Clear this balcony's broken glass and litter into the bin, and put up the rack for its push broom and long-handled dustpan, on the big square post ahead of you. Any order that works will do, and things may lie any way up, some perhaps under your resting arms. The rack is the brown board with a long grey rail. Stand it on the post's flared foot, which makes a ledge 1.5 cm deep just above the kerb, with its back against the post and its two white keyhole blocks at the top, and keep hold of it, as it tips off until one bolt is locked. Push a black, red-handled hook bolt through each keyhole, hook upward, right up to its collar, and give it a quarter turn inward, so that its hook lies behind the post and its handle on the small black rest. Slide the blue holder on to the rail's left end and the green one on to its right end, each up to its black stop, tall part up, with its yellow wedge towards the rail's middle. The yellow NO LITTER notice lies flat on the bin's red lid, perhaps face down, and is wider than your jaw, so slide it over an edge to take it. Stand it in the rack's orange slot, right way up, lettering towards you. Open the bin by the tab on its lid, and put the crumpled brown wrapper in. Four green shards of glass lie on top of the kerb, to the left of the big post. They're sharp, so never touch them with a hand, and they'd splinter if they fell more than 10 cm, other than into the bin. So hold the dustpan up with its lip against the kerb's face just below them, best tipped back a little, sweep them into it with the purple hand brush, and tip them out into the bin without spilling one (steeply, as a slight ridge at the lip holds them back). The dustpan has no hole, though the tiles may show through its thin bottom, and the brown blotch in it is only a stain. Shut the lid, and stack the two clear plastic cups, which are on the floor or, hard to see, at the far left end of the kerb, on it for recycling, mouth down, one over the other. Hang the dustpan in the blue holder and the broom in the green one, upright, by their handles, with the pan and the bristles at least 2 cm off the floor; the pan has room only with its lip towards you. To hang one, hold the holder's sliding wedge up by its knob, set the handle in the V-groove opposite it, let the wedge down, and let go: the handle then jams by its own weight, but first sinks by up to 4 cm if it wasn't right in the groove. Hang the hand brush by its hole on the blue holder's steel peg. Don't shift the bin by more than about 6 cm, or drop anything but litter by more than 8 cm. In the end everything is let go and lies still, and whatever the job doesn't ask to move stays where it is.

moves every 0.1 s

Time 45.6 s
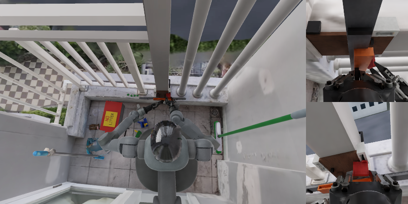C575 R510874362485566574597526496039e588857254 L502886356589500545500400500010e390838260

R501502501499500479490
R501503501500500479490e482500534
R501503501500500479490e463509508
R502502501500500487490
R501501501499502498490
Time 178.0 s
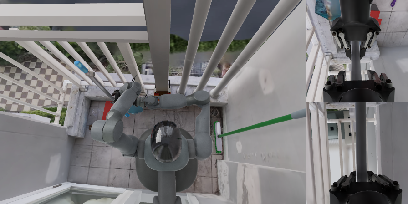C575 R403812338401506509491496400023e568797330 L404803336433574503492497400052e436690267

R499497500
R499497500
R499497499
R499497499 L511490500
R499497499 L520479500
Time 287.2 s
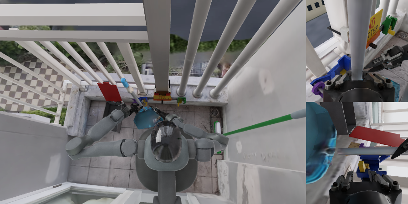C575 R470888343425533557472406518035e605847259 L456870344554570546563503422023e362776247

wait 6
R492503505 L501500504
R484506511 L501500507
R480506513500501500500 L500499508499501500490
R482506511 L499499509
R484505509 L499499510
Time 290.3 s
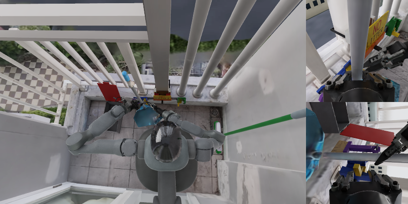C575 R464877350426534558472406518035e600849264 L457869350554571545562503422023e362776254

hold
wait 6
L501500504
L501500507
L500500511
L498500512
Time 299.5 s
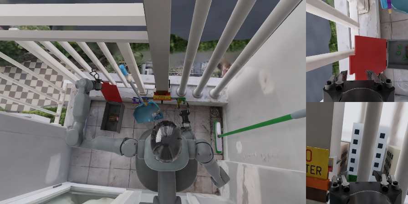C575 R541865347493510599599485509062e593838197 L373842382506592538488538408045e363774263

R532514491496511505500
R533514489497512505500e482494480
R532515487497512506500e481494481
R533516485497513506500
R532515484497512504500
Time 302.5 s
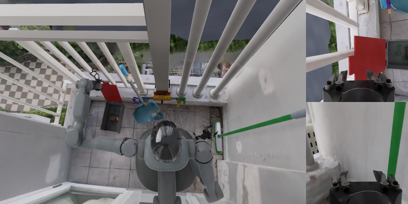C575 R612888293581528552553503415062e576825177 L374843381506593537488538408044e363774263

R524499473500514498500
R521499475500513498500
R513499485500507499500e497502500
R510499488500506499500e499501500
R511498487499506498500
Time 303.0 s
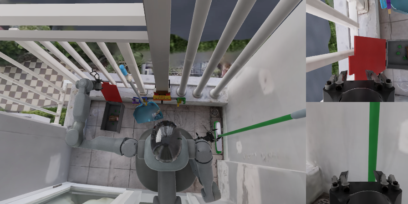C575 R620887283589526538539502408062e572826176 L374843381506593537488538408044e363774263

R511498488499506499500
R509499490500505499500
R507498492500505499500
R506499492500504499500
R505499493500503499500
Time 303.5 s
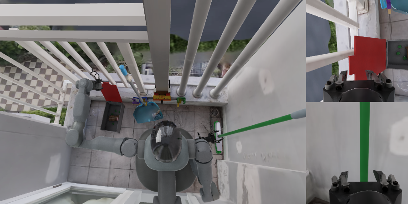C575 R624887280592525531532501405062e570827177 L374843381506593537488538408044e363774263

R505500493500503499500
R505500493500503499500
R505500494500503499500
R503500496
R502500498
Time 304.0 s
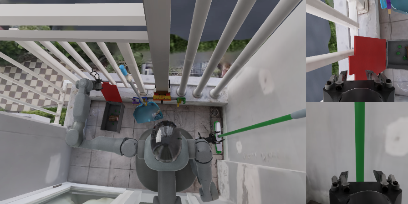C575 R625886277593524528528501404062e569827177 L374843381506593537488538408044e363774264

R501500498
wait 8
L503510504
L506520508
L505524508
L501521507
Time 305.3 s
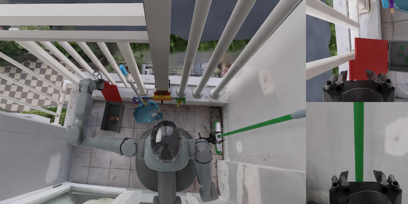C575 R626886277593524527528501404062e569827177 L376850385506592538487538408044e363774266

L499519507
L499519506
L498510497
L497503488
L496497482501500500500
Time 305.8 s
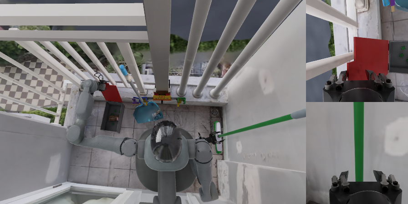C575 R626886277593524527528501404062e569827177 L376855385506593537487538408044e363774267

L496495479502500500500
L495493472504500499500
L496492467505500499500
L497492469504500499500
L499495470503500499500
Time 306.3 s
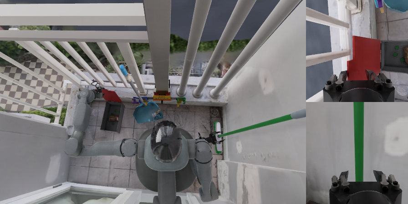C575 R626886277593524527528501404062e569827177 L373852369507590543488544411044e362777246

L497497468504500500500
L496500467504500500500
L498503467504501499500
L498505465503501499500
L497507465503500499500e513510459
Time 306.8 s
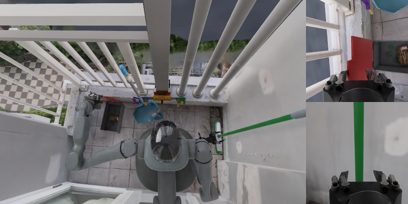C575 R626886277593524527528501404062e569827177 L371853353507587549488550414044e366779225

L497509467503500500500e515511460
L498510467504500499500
L498510469504500499500
L497513468503499499500
L498516467503500499500
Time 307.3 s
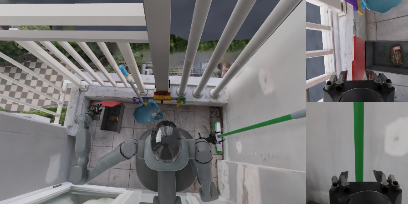C575 R626886277593524527528501404062e569827177 L369859337508583555489556418044e375782207

L497516468503500499500
L497518470503500499500
L497520470503500499500
L497520471503499499500
L497521473503499499500
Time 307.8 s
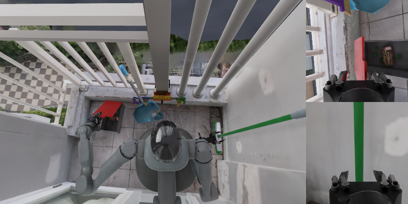C575 R626886277593524527528501404062e569827177 L367868322509579560489561421044e385784193

L497523474503500499500
L496523475503499499500
L495524475503499499500
L496526476503499499500
L496526478503499499500
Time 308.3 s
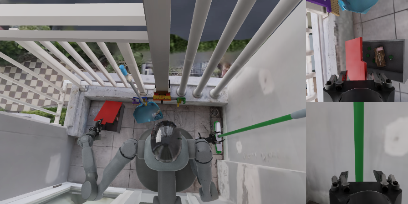C575 R626886277593524527528501404062e569827177 L366880310510576564489565425044e393787185

L496527479503499499500e507500495
L496529480504499499500e503498497
L496530479
L496531480502499499500
L496532483504499499500
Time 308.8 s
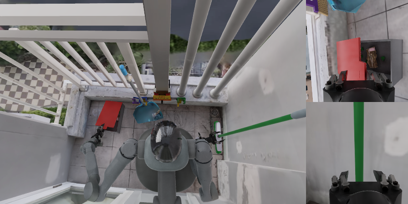C575 R626886277593524527528501404062e569827177 L365893302510572568489569429044e396790184

L496532484503498498500e495504505
L496532486503498498500e489502509
L497535487503500500500
L497535487502499500500
L496534490503499499500e494516511
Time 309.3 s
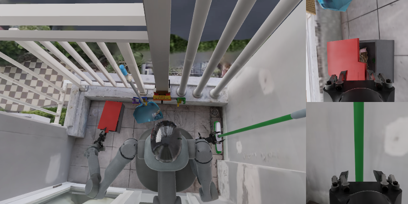C575 R626886277593524527528501404062e569827177 L364911295511567574491574434044e394797187

L496532492503499499500e491514513
L497529493502499500500
L497520495
L497516497
L497514498501500499500e494507509
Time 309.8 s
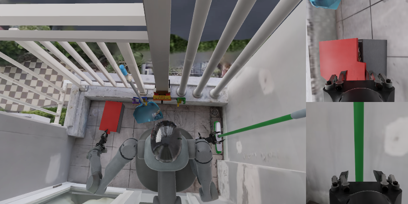C575 R626886277593524527528501404062e569827177 L363923293511565576491576436044e392803191

L498513499502500499500e492506510
L498510499
L498507499
L498506501
L498507501501499500500
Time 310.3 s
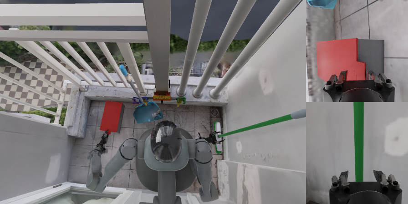C575 R626886277593524527528501404062e569827177 L363927293512563577492577437044e390805194

L498508500
L498509498501499500500e495503507
L499506498e494500506
L499504498
hold
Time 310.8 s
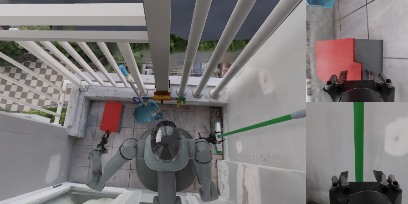C575 R626886277593524527528501404062e569827177 L363929293511562577492578438044e389806196

hold
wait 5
L498490489
L497481477
L483486482497500502540
L471494495494500504540
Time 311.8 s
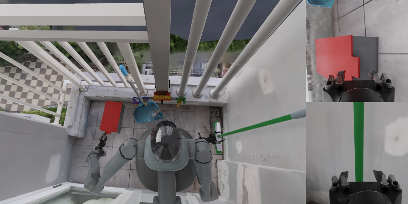C575 R626886277593524527528501404062e569827177 L358925287510565576491576436064e388801194

L478496503496500504531e487489509
L480503507495500504512e487494512
L479511511492500504500
L470508521493499505500
L480504514496499503500
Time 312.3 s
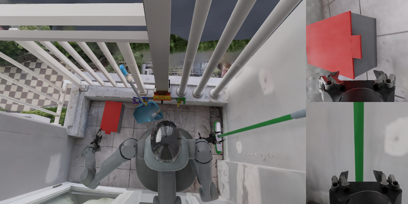C575 R626886277593524527528501404062e569827177 L346927293504573569486568428085e382800202

L482507514495499504500
L479512518492498505500
L477509529492498505500
L485506518495499503500
L487506518494499504500
